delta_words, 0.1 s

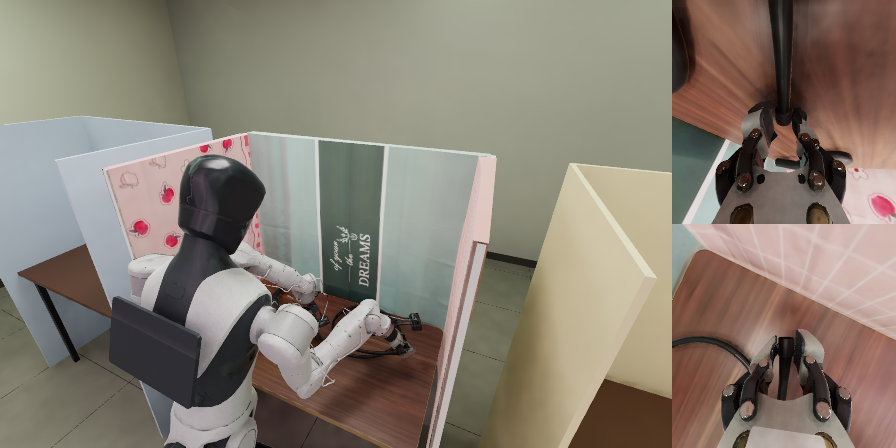R 288 999 914, 68 73 1, 2 0 -100, 22. L -128 1061 1142, 3 98 18, -83 12 -54, 22. Camera 1079, 0 44 90, 100 0 0

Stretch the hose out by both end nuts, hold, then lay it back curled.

R down 10 tipleft 1 close 22 L right 0 tipaway 0 close 22
